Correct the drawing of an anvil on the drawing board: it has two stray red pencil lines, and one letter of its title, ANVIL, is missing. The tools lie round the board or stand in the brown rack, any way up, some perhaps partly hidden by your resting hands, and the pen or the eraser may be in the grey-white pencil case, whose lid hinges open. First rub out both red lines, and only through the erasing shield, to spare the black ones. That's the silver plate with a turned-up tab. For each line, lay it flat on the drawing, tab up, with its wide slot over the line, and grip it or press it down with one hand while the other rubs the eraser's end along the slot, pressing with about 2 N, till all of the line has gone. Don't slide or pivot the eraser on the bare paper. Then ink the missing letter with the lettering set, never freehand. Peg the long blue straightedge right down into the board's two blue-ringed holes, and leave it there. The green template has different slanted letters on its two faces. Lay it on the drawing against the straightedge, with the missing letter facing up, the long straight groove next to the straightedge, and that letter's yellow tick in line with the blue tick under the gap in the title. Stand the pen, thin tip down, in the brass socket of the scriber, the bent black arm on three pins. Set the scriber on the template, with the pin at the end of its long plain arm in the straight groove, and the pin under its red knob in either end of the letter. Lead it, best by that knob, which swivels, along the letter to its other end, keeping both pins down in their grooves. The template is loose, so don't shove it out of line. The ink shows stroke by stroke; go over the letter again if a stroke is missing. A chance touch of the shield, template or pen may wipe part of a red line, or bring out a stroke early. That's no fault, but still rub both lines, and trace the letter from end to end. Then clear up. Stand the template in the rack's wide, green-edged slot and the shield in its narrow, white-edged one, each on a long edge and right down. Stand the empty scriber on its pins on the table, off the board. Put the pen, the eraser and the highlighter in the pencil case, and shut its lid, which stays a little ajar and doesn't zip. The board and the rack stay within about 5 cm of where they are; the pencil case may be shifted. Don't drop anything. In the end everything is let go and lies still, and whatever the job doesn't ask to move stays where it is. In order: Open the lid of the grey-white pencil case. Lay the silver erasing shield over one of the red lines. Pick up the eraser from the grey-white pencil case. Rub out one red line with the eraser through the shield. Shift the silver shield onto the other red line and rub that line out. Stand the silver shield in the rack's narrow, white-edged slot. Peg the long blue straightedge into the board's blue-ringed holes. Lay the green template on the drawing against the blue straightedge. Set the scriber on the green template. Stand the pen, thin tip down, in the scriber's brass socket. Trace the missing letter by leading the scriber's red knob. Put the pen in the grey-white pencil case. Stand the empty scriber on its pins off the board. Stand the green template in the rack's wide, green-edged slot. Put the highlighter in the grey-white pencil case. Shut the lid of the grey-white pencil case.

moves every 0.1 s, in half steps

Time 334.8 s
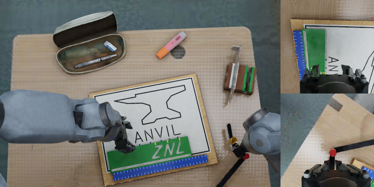C574 R579824298497600504419499442014e637679280 L501816304533594504479503598059e420676289

L520498470498502502507
L525498466496504502505
L518500473
L518498479
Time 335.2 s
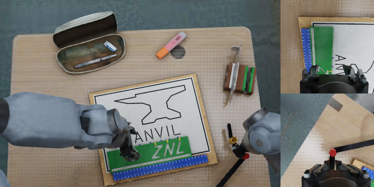C574 R579824298497600504419500442014e637678281 L504816300532595503480504598065e421676290

Re491490509 L512500481
Re489488511 L513498483
L511500483
L513498485498502502500
